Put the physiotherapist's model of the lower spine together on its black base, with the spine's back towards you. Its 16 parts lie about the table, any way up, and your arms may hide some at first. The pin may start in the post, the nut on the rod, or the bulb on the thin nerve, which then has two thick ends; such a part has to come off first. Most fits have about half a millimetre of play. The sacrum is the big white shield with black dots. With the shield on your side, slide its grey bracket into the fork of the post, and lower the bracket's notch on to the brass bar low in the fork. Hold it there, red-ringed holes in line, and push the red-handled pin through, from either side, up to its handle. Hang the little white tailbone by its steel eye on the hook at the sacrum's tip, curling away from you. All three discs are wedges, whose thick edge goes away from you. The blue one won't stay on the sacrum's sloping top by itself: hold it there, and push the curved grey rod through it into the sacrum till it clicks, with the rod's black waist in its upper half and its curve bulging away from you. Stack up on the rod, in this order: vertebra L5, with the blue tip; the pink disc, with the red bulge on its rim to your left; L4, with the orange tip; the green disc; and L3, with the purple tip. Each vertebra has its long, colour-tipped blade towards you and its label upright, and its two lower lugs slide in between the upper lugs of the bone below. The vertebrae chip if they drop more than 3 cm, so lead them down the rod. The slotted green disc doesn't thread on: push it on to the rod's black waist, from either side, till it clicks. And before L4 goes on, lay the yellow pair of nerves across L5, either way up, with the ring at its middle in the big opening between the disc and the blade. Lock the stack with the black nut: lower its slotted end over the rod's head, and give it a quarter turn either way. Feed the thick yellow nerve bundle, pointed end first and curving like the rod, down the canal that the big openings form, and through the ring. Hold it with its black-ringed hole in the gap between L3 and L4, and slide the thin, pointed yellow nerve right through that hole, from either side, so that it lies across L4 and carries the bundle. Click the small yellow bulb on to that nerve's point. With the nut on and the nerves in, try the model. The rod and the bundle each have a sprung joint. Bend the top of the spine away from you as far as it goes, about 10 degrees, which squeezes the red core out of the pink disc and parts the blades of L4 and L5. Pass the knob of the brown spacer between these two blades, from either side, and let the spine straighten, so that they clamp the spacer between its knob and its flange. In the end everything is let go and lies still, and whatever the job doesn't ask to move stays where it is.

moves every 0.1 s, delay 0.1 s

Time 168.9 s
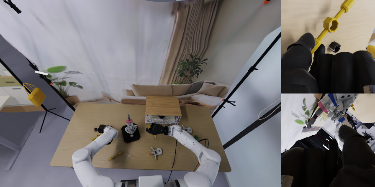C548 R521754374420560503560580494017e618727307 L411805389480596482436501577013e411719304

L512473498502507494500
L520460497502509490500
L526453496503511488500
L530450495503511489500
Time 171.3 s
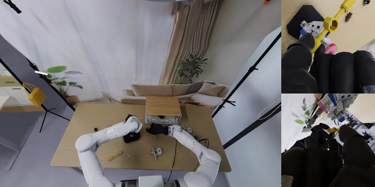C548 R521754374420560503560580494017e618727307 L486750384492597477477521595013e425698322

L512497520498499505500
L508500516498498503500
L508503516498499504500e523489508
L509503515498499504500e524487507
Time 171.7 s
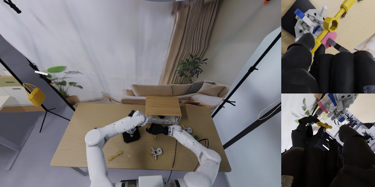C548 R521754374420560503560580494017e618727307 L491751391486595472474524594013e437694327

L505500515500499504500
L505500512
L504501507
L502503503500500501500
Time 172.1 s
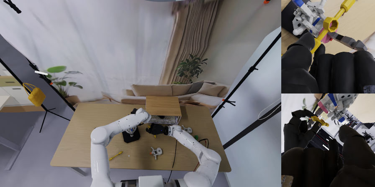C548 R521754374420560503560580494017e618727307 L493751396483594472473523593013e443691329

L501507501e504493501
L501509501e503493501
L498505504
L500505503
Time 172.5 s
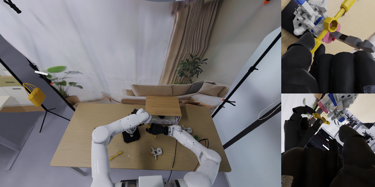C548 R521754374420560503560580494017e618727307 L493754396482594472473523593013e445690330

L501504501
L501503500
hold
hold
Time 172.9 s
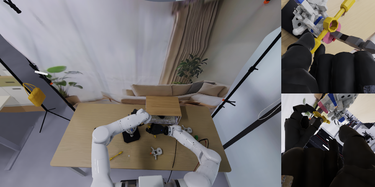C548 R521754374420560503560580494017e618727307 L493755396482594472472523593013e445691330

L501505502
L501508502499500501500
L500511500
L501510499
L500508499
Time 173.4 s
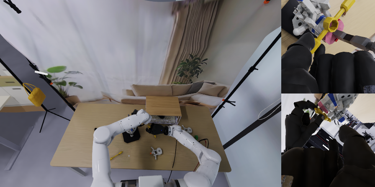C548 R521754374420560503560580494017e618727307 L493758396481594471472523593013e446692330

L501507499
L500507499
L500505499e501495500
L501505499e501495500
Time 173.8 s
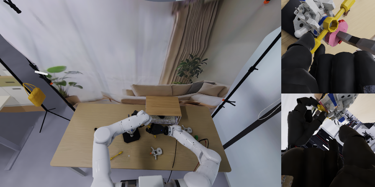C548 R521754374420560503560580494017e618727307 L493761395482594470472524593013e446693330

L500504500
L501503499
L500502499
hold
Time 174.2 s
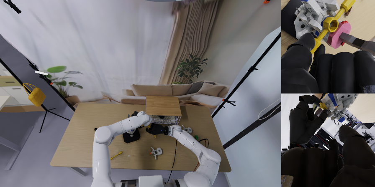C548 R521754374420560503560580494017e618727307 L493762395481594471472523593013e447692330

hold
hold
L500500500500500499504
hold
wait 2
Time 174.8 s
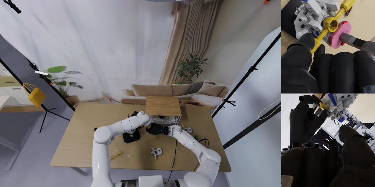C548 R521754374420560503560580494017e618727307 L493762395482594471472523593014e446693330

hold
hold
L498498499500500500510
L496496499500500500510
L498490502500500500505
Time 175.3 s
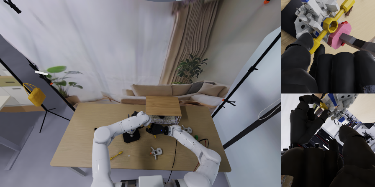C548 R521754374420560503560580494017e618727307 L493762395482594471472524593020e446692330

L501484504
L504478507
L505476508
L505476508
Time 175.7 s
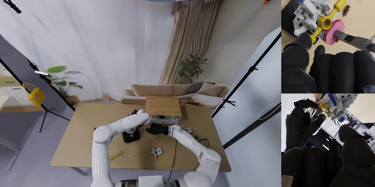C548 R521754374420560503560580494017e618727307 L494755397482594470473524593021e446689330

L504478508
L502486505e506488500
L500494503e504491500
L498497502
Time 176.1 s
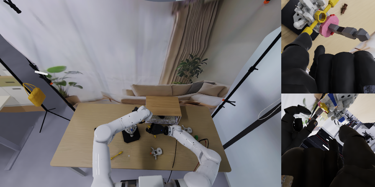C548 R521754374420560503560580494017e618727307 L495750398482594470473524593021e448686330

L500498501
hold
hold
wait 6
R505507497496503499540
